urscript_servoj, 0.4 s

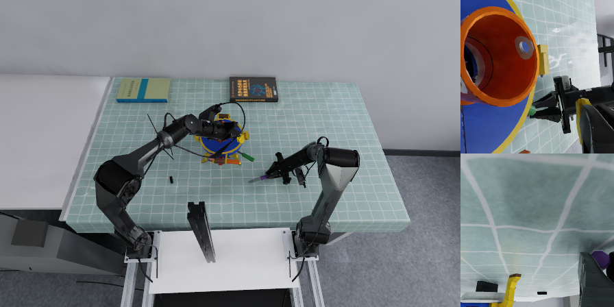R joints -8 111 -48 50 54 38, 278 -199 21, -8 65 -76, -99 -13 0, 15. L joints -36 98 -79 -45 37 -6, 342 -45 232, 29 -73 -61, -14 -67 73, 3. Camera -194 -8 968, 52 -2 -85, -1 -100 2
servoj([-0.1439, 1.9440, -0.8419, 0.8808, 0.9455, 0.6593]) # right
rq_move(217) # right
servoj([-0.6333, 1.7062, -1.3802, -0.7941, 0.6503, -0.1115]) # left
rq_move(247) # left

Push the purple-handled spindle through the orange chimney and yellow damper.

servoj([-0.1661, 1.8369, -0.8920, 0.7919, 1.0633, 0.7827]) # right
rq_move(255) # right
rq_move(255) # left
